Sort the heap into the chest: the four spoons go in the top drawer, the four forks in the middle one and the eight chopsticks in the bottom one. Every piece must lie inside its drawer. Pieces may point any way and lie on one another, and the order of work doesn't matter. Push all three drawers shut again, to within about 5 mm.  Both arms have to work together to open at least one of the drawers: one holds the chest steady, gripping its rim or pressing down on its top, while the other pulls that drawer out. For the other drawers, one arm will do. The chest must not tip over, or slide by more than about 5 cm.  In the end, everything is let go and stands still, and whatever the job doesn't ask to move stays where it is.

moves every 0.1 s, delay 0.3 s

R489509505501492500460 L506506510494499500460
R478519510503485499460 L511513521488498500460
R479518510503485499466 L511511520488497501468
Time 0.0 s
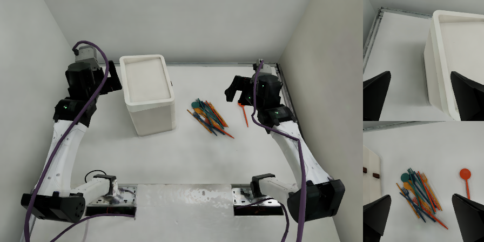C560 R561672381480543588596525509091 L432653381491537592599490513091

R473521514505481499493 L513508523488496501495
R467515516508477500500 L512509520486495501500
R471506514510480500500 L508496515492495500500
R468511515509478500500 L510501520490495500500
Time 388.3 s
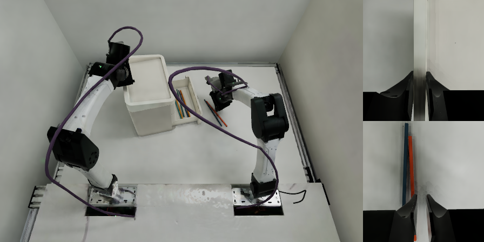C560 R551734401477590536585501552011 L443676398482570569597501525016

R499512496 L501506500
R500512497 L501507500
R501514497 L501506500
R501514498 L501506500
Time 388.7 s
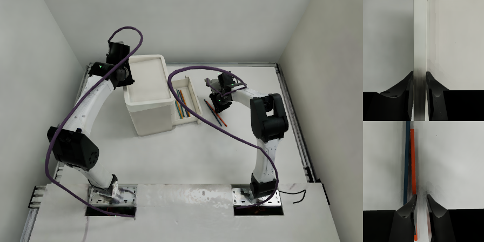C560 R551736400477591535585501553011 L443676398482570569597501525016

R500500500500500500500 L501506500
R500500500 L501506500
L500506501
L500506501
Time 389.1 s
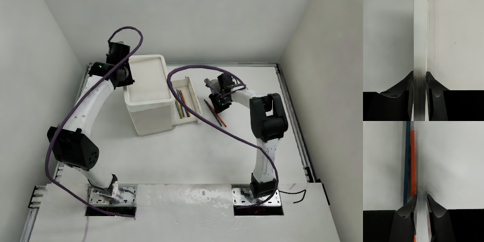C560 R551737400477591536585501553011 L443676398482570569597501525016

R501498499 L500506501
R501495499 L501506500
R501493499 L501506500
R501491499 L501506500
R500488500 L501506500
R500487501 L501506500
R498485502 L501506500
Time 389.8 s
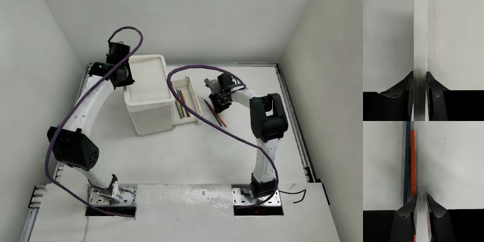C560 R551737400477591535585501553011 L443676398482570569597501525016

R496484501 L500506500
R494485500 L500506501
R491485499 L501506501
R491485499 L501506500
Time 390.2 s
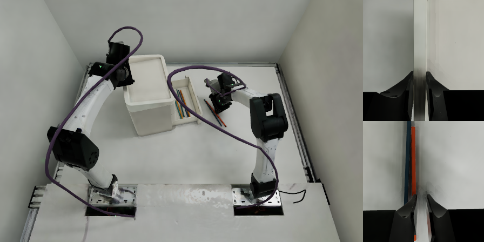C560 R551736399478592533585501553011 L443676398482570569597501525016

R493485500503501501500 L501506500
R497485501503502501500 L500506501
R499488502503502501500 L501506500
R499491502503502500500 L501506500
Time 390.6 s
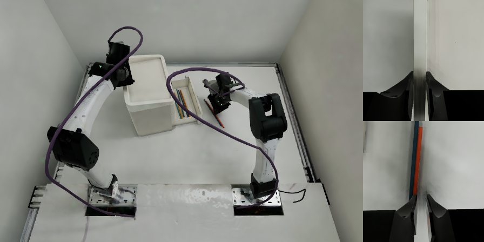C560 R549736398477592532584502554011 L443676398482570569597501525016

R499491502503502500500 L501506500
R499494502503502500500 L500506501
R499497502503502501500 L500506501
R499497502503502501500 L501506500
R499500501502502501500 L501506500
R499502501502502500500 L501506500
R499501501502502500500 L501506501
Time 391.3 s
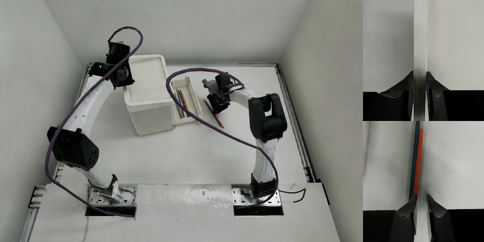C560 R548736398477592533584501554011 L443676398482570569597501525016

R500504500 L501506501
R500507499 L501506500
R500507498 L500506500
R500500500500500500500 L500506501
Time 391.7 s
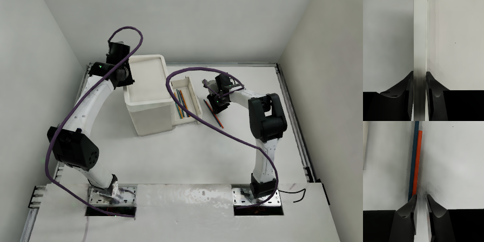C560 R548737399477591534584501554011 L443676398482570569597501525016

R500500500 L500506501
L501506500
L501506500
R500500500500500500490 L501506500
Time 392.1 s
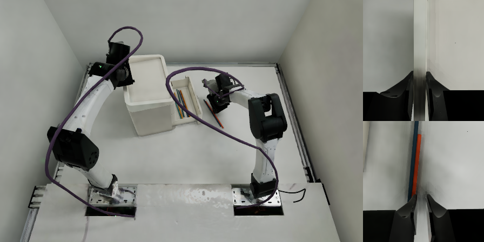C560 R548737400476590536584501554011 L443676398482570569597501525016

R500500499500500500489 L501506500
R500500499500500500495 L501506500
L501506500
L500506501
L501506501
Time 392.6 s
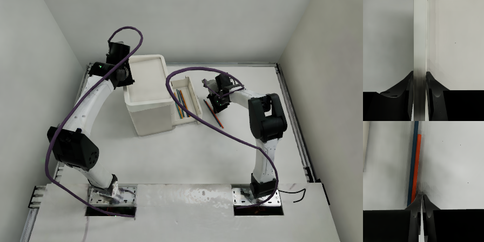C560 R548737400476590536584501554000 L443676398482570569597501525016

R500486499 L501506500
R500471499 L501506500
R500457500 L500506501
R500443502 L500506501
R499448503 L501506500
R500460501 L501506500
R501476498 L501506500
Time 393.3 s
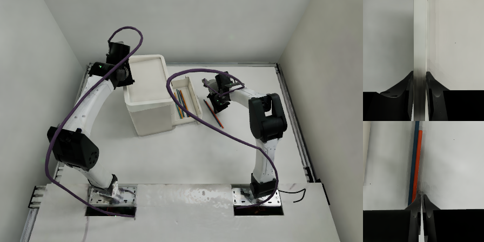C560 R548734399477592533584501554000 L443676398482570569597501525016

R501485497 L500506500
R501486499 L501506501
R500486501 L501506500
R500485503 L501506500
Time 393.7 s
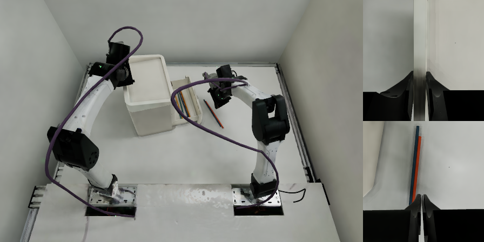C560 R548726400477591534584501554000 L443676398482570569597501525016

R500485503 L501506501
R500485503 L500506501
R499485503 L501506500
R500485503 L501506500
R500485503 L501506500
R500485503 L500506501
R500485503 L500506501
R499485503 L501506501
R499485503 L501506500
R499486504503500501500 L501506500
R499488504 L501506501
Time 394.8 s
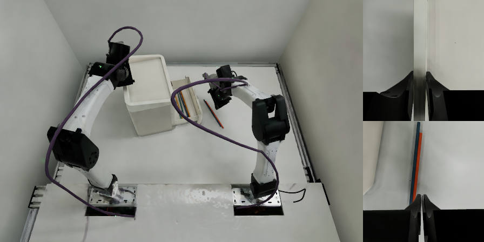C560 R548726399477592533584501554000 L443676398482570569597501525016

R499490504 L500506500
R500490503 L501506500
R500490503 L500506500
R499490503 L501506500
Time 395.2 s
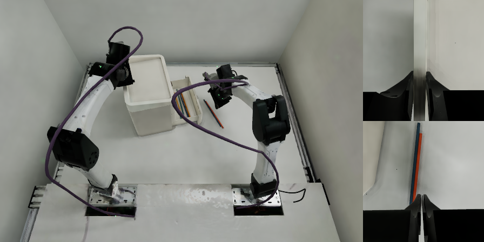C560 R548725399477591534584501554000 L443676398482570569597501525016

R499490504 L500506501
R499490504 L501507500
R499490504 L501506500
R499491504 L501506500
R500491503 L500506501
R500492503 L500506501
R500492502 L501506500
R500493502 L501506500
R500493502 L501506500
R494487502501506500530 L500506501
R489482501500512499530 L501506500
R487490501500514499525 L501506500
R488502499500513499500 L501506500
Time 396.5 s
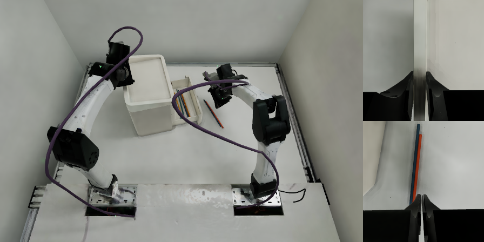C560 R548724399477591534584501554002 L443676398482570569597501525016

R494514496498511499500 L500506501
R500519498498509499500 L500506501
R502521499498507499500 L501506501
R502523498499505499500 L501506500
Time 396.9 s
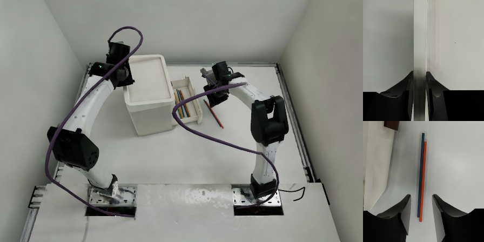C560 R544720400479591536588501548030 L443676398482570569597501525016

R501524498499503499500 L501506500
R501526498498503499500 L501506500
R501524500498503499500 L501506501
R500523501499503499500 L501507500
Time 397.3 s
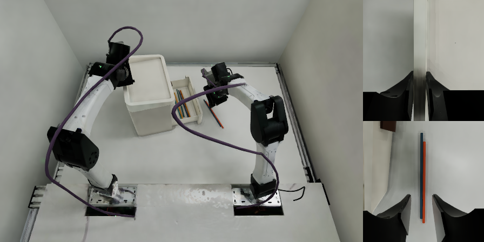C560 R544722399481591537590501544030 L443676398482570569597501525016

R501523499498502498500 L500506500
R502523497497502498500 L500506501
R502522497497502498500 L500506501
R501521497497502498500 L501506500
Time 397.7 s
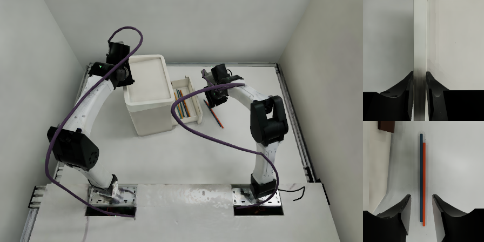C560 R543723400480590539590501544030 L443676398482570569597501525016

R501521497497502498500 L501506500
R502521496497502498500 L501506500
R502521496497502498500 L501506501
R502521496497502498500 L501506500
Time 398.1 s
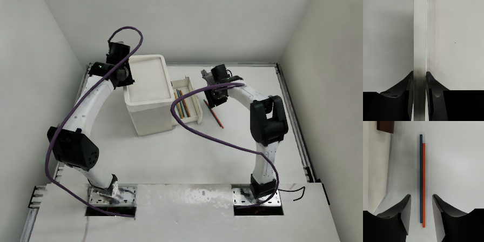C560 R543724400480590539590501543030 L443676398482570569597501525016

R502520496497502498500 L501506500
R501520497497502498500 L500506501
R501518497497502498500 L500506500
R500513498498502499500 L500506501
R500506499 L501506500
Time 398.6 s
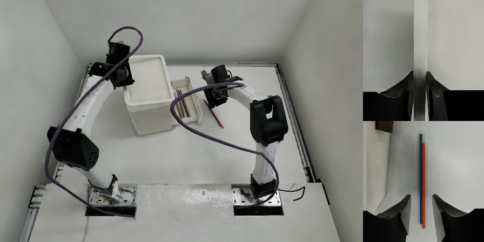C560 R544725400481590539590501543030 L443676398482570569597501525016

R500504500 L501506500
R500504499 L501506500
R500503499 L501506500
R500503499 L501506500
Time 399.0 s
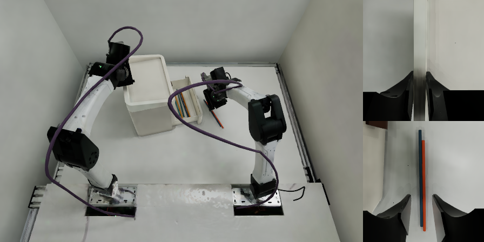C560 R544728399482591537591501542030 L443676398482570569597501525016

R500503499 L501506500
R500503499 L500506501
R500503499 L500506501
R500503499 L500506500
R500503499 L501506500
R500503499 L501506500
R500503499 L501506500
R500502499 L501506500
L501506501
